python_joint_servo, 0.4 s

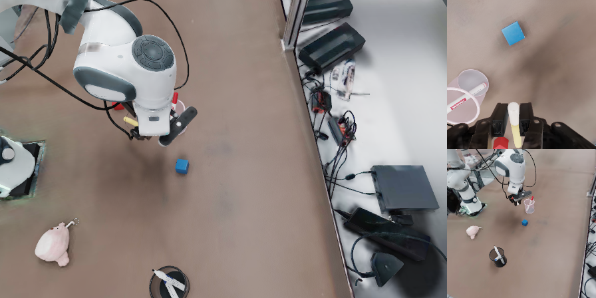R joints 8 7 -9 -127 11 119 32, 473 26 159, -23 16 -96, -63 -77 2, 14. Camera 648 -402 863, 3 45 -89, 100 -7 0
arm.servo_j([0.136, 0.117, -0.163, -2.209, 0.192, 2.077, 0.563])
arm.gripper.move(0.014)

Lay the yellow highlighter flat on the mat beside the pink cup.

arm.servo_j([0.045, 0.431, -0.153, -2.099, 0.362, 2.061, 0.342])
arm.gripper.move(0.000)
